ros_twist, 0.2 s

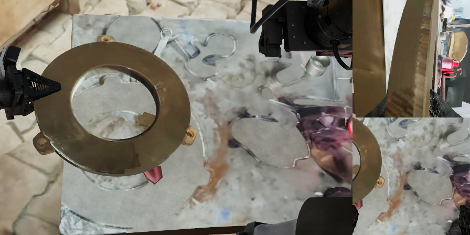R 271 -270 308, 44 1 -90, 2 -100 0, 94. L 377 119 42, 32 -89 -32, -2 -34 94, 31. Camera -119 2 719, 53 -16 -83, -9 -99 14

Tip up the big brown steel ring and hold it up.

right_twist: {linear: {x: 0.000, y: 0.000, z: 0.000}, angular: {x: 0.00, y: 0.00, z: 0.00}}
right_gripper: {position: 0.094}
left_twist: {linear: {x: 0.005, y: -0.003, z: 0.029}, angular: {x: 0.04, y: -0.07, z: -0.03}}
left_gripper: {position: 0.000}
